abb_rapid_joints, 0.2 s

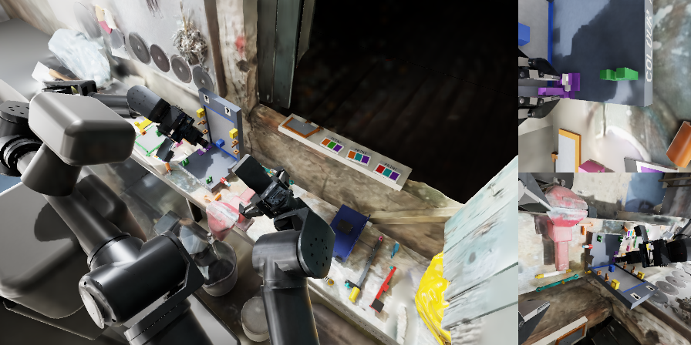R joints 21 -66 -30 -149 -34 36 53, 334 -180 244, 32 73 -60, 92 -11 37, 107. L joints -49 59 -63 -114 -61 -33 -67, 467 210 57, 51 0 -86, 0 100 0, 22. Camera 12 -461 824, 48 41 -77, 65 -76 0
T_ROB_R: MoveAbsJ [21.0,-65.7,-29.9,-149.4,-33.9,36.3,53.2], vmax, fine, tool0;
T_ROB_R: g_MoveTo 106.6;
T_ROB_L: MoveAbsJ [-49.4,58.6,-62.7,-114.3,-60.7,-32.9,-67.2], vmax, fine, tool0;
T_ROB_L: g_MoveTo 22.3;

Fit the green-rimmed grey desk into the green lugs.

T_ROB_L: MoveAbsJ [-49.6,58.5,-62.7,-113.9,-60.7,-33.1,-67.4], vmax, fine, tool0;
T_ROB_L: g_MoveTo 23.1;
